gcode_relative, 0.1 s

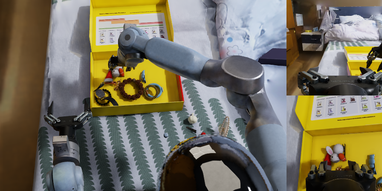R 689 10 66, 31 15 -94, -18 -96 -21, 53. L 545 205 179, 96 -14 -24, -15 -99 -1, 103. Camera -41 104 1223, 46 -12 -88, -25 -97 0

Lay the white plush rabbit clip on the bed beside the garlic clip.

T1 G91 G1 X0.0 Y0.0 Z0.0 A0.0 B0.0 C0.0 S53.9
